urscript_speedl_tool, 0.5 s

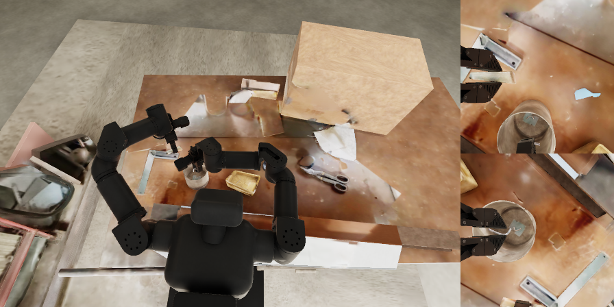R -151 1152 582, -14 99 9, -56 -15 82, 13. L -276 1128 682, 0 100 0, 43 0 -90, 19. Camera 1297, 2 86 51, 100 -2 0

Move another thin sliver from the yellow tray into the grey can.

speedl(in_tool([0.009, -0.009, 0.120, 0.00, 0.02, -0.02]), a=5) # right
rq_move(255) # right
speedl(in_tool([0.000, 0.000, 0.000, 0.00, 0.00, 0.00]), a=5) # left
rq_move(255) # left
